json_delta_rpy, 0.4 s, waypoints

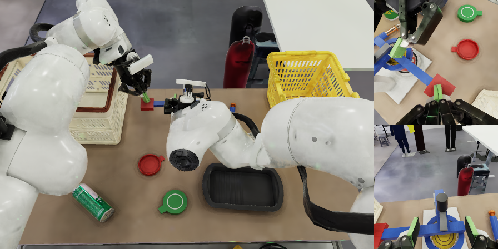R 581 -30 163, 90 -6 -43, -6 -100 0, 80. L 588 111 150, -40 -42 -82, -72 69 0, 0. Camera -10 -4 864, 57 -2 -82, -2 -100 2

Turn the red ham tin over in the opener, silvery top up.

{"right": {"position": {"x": -58.2, "y": 3.3, "z": -14.2}, "rotation": {"roll": 0.2, "pitch": 0.0, "yaw": -1.9}, "grip": 1.00}, "left": {"position": {"x": 0.0, "y": 0.0, "z": -3.9}, "rotation": {"roll": 0.3, "pitch": 0.0, "yaw": -0.1}}}
